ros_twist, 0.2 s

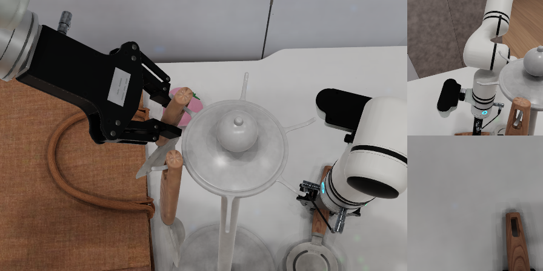R 391 -129 17, 19 -6 -98, -35 -94 -1, 23. L 361 85 360, -9 -75 -65, -96 23 -14, 22. Camera 112 71 774, 48 -3 -88, -7 -100 0

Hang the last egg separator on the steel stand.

right_twist: {linear: {x: -0.003, y: -0.003, z: 0.022}, angular: {x: 0.00, y: 0.00, z: 0.00}}
right_gripper: {position: 0.000}
left_twist: {linear: {x: -0.004, y: -0.006, z: -0.022}, angular: {x: 0.00, y: 0.00, z: 0.00}}
left_gripper: {position: 0.000}
